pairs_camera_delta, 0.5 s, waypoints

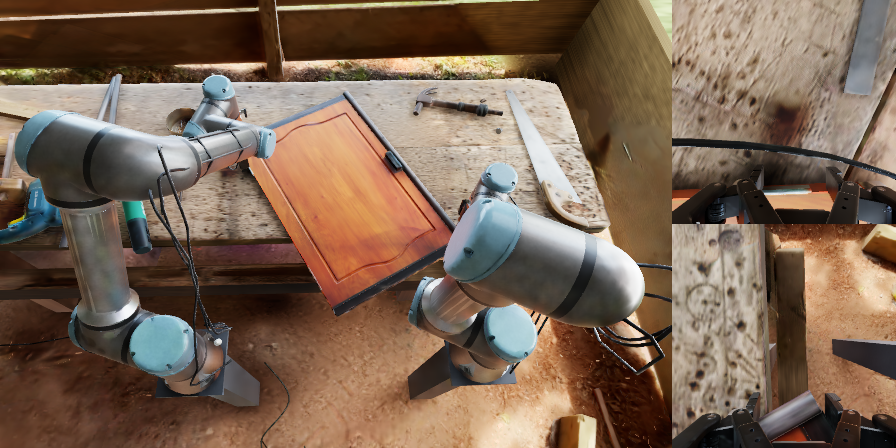R 365 39 1187, -1 47 88, -1 88 -47, 66. L -303 -200 1303, -1 46 89, -44 -80 41, 66. Camera 1074, 1 -47 -88

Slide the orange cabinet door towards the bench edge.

R: position x=-36 y=+24 z=-13 rotation rx=-0.1 ry=+2.5 rz=+4.6 | L: position x=-8 y=-29 z=+15 rotation rx=-0.4 ry=+2.2 rz=+4.2
